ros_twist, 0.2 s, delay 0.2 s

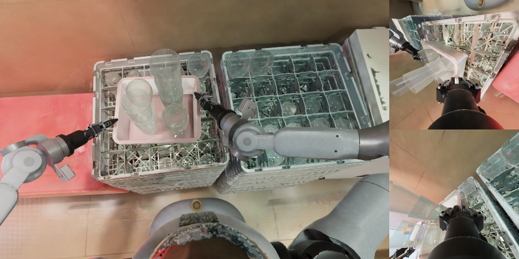R 516 -39 854, 76 42 -49, -6 -70 -71, 16. L 439 258 857, 57 -60 -56, 3 70 -72, 16. Camera 127 6 1628, 31 -3 -95, -9 -100 0

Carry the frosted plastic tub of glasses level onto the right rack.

right_twist: {linear: {x: 0.001, y: -0.001, z: 0.174}, angular: {x: -0.01, y: -0.03, z: 0.00}}
right_gripper: {position: 0.000}
left_twist: {linear: {x: 0.001, y: 0.000, z: 0.173}, angular: {x: -0.02, y: 0.01, z: 0.01}}
left_gripper: {position: 0.000}
